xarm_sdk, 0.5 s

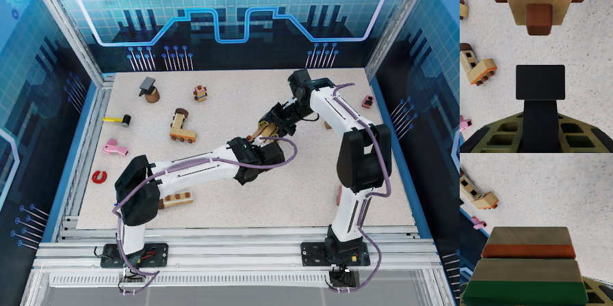R 359 -104 150, -4 67 -74, -58 -62 -53, 31. L 252 -2 142, 56 18 -81, -56 -63 -53, 13. Camera -165 -2 933, 49 1 -87, -1 -100 -2
right.set_servo_cartesian([359.4, -104.3, 149.8, -144.2, 24.3, -26.5])
right.set_gripper_position(285)
left.set_servo_cartesian([252.1, -1.8, 141.9, -146.8, -14.7, -51.2])
left.set_gripper_position(122)

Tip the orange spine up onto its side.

right.set_servo_cartesian([346.2, -95.5, 154.1, -144.3, 24.4, -26.0])
right.set_gripper_position(156)
left.set_gripper_position(0)
